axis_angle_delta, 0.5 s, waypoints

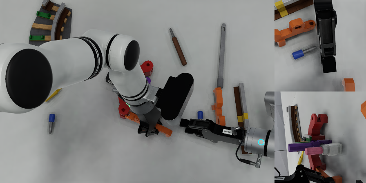R 299 -111 49, 31 84 -44, -16 -41 -90, 35. L 301 -33 39, -13 -26 -96, -89 45 0, 14. Camera 110 14 790, 35 0 -93, 0 -100 0

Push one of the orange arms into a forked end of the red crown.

right position: 0.0 0.0 0.0; rotation: 0.87 0.21 0.45 0.1; gripper: 3.6
left position: 0.4 1.0 -0.1; rotation: 0.73 -0.22 -0.65 0.6; gripper: 1.0
